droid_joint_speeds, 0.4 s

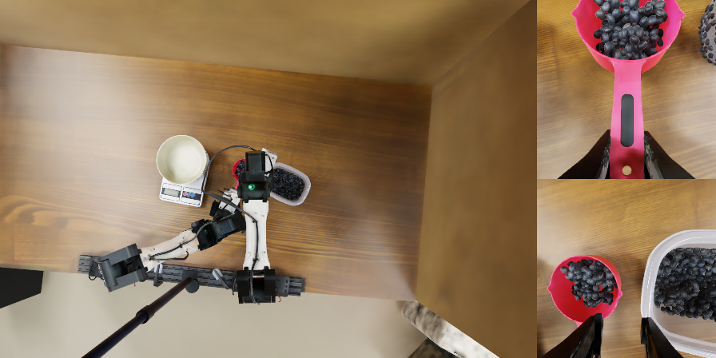R joints 7 99 76 -53 2 24, 368 -206 119, 26 1 -97, -26 -96 -8, 25. L joints -62 117 69 -12 -29 -38, 286 -124 39, 64 -17 -75, -28 -96 -2, 20. Camera 271 -250 1342, 7 1 -100, 10 -99 0

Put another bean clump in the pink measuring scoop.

[-0.16, -0.08, -0.06, -0.06, 0.04, 0.09, 0.71, 0.00, 0.00, 0.00, 0.00, 0.00, 0.00, 1.00]
